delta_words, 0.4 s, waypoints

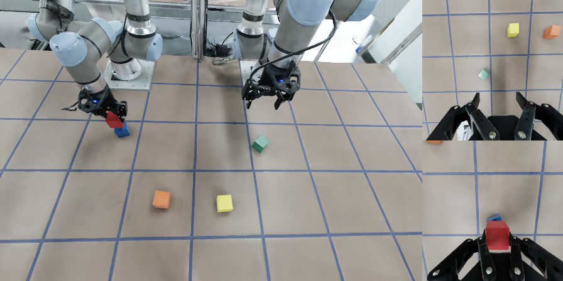R -343 610 435, 0 100 0, -100 0 -3, 50. L 191 453 391, 0 100 0, -100 0 -2, 87. Camera 707, 5 87 50, 100 -6 0

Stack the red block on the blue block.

R down 9 tipaway 0 close 12 L right 0 close 1
